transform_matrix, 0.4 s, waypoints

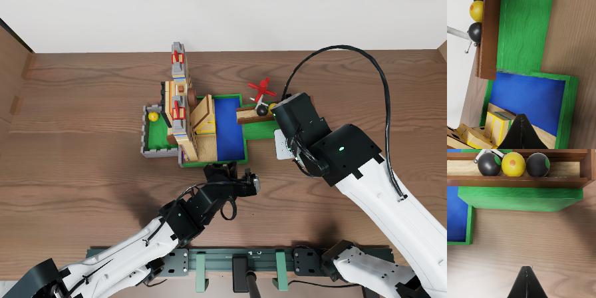R 298 -122 244, 52 -6 -85, 8 -99 12, 0. L 254 21 152, 76 -41 -50, -62 -23 -75, 0. Camera 60 37 806, 34 2 -94, 0 -100 -2
right matrix: 0.849 0.084 0.521 0.298 0.136 -0.989 -0.063 -0.122 0.510 0.125 -0.851 0.244; gripper: 0.000
left matrix: -0.194 -0.623 0.758 0.254 -0.881 -0.229 -0.413 0.021 0.431 -0.748 -0.505 0.152; gripper: 0.000

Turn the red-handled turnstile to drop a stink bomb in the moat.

right matrix: 0.807 -0.117 0.580 0.354 -0.024 -0.986 -0.166 -0.081 0.591 0.120 -0.798 0.246
left matrix: -0.326 -0.710 0.624 0.222 -0.796 -0.150 -0.586 0.013 0.510 -0.688 -0.516 0.144
